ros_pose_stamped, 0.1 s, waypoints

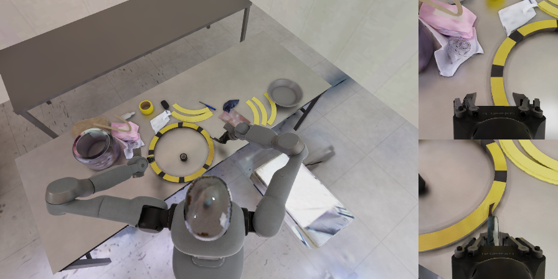R 582 -33 61, 22 44 -87, 90 -44 0, 23. L 390 423 113, 48 14 -87, 26 -96 -1, 71. Camera -115 -12 1431, 45 3 -89, 6 -100 0
right_pose: {position: {x: 0.5816, y: -0.0329, z: 0.0614}, orientation: {x: -0.821, y: -0.511, z: -0.217, w: 0.133}}
right_gripper: {position: 0.0226}
left_pose: {position: {x: 0.3898, y: 0.4226, z: 0.1132}, orientation: {x: -0.958, y: -0.127, z: -0.253, w: 0.037}}
left_gripper: {position: 0.0714}

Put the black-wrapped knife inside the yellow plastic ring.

right_pose: {position: {x: 0.5704, y: -0.0021, z: 0.0628}, orientation: {x: -0.821, y: -0.510, z: -0.219, w: 0.136}}
right_gripper: {position: 0.0000}
left_pose: {position: {x: 0.3892, y: 0.4226, z: 0.1137}, orientation: {x: -0.959, y: -0.126, z: -0.253, w: 0.035}}
left_gripper: {position: 0.0721}
